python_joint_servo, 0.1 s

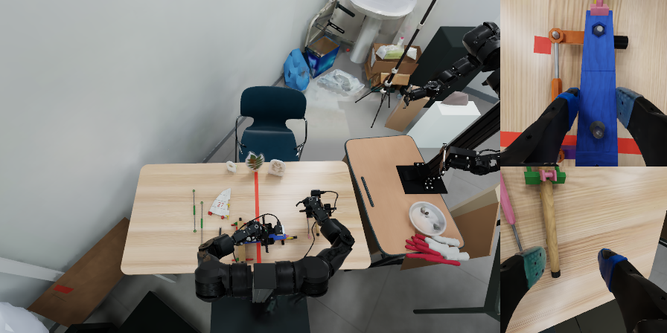R joints 48 44 -65 64 49 -29 -73, 322 -327 99, 7 -41 -91, -9 -91 40, 44. L joints -34 -10 73 70 -26 -28 44, 230 -86 50, 3 -49 -87, -100 -5 -1, 30. Camera -97 46 1329, 49 -3 -87, -4 -100 1
right.servo_j([0.835, 0.761, -1.138, 1.118, 0.858, -0.498, -1.275])
right.gripper.move(0.044)
left.servo_j([-0.590, -0.179, 1.266, 1.224, -0.459, -0.482, 0.759])
left.gripper.move(0.030)

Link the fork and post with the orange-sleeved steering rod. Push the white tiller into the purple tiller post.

right.gripper.move(0.045)
left.servo_j([-0.575, -0.151, 1.241, 1.201, -0.461, -0.403, 0.772])
left.gripper.move(0.000)
